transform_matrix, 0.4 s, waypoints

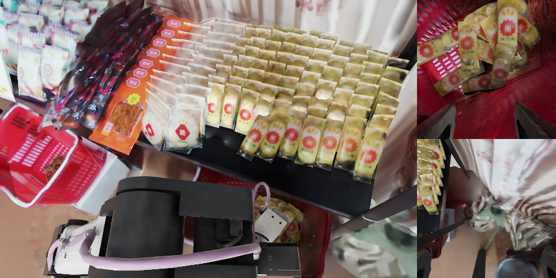R 270 -350 774, 45 1 -89, 1 -100 -1, 90. L 140 31 319, 36 -5 -93, -40 -91 -10, 49. Camera 62 17 1022, 39 27 -88, 30 -94 -15
right matrix: 0.894 0.013 0.449 0.270 0.007 -1.000 0.014 -0.350 0.449 -0.009 -0.894 0.774; gripper: 0.090
left matrix: 0.846 -0.397 0.357 0.140 -0.407 -0.912 -0.050 0.031 0.346 -0.103 -0.933 0.319; gripper: 0.049

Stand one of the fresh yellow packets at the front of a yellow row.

right matrix: 0.894 0.013 0.449 0.270 0.008 -1.000 0.014 -0.350 0.449 -0.009 -0.894 0.774
left matrix: 0.770 -0.625 0.129 0.167 -0.601 -0.778 -0.181 0.002 0.213 0.062 -0.975 0.229; gripper: 0.050
